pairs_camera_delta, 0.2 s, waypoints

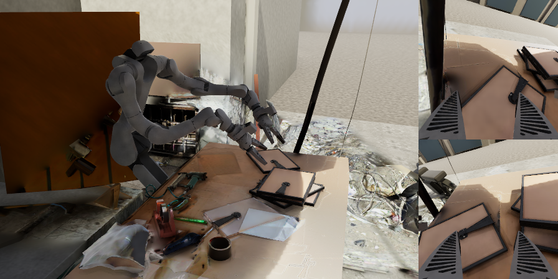R 296 86 1982, 76 59 29, -13 57 -81, 118. L 402 15 2184, 45 82 -36, -63 1 -78, 118. Camera 854, 0 -94 -34

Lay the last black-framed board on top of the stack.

R: position x=-1 y=+6 z=+12 rotation rx=+0.6 ry=-0.5 rz=+0.1 grip=+1 | L: position x=-3 y=-1 z=+22 rotation rx=+0.2 ry=-0.3 rz=+0.6 grip=-1
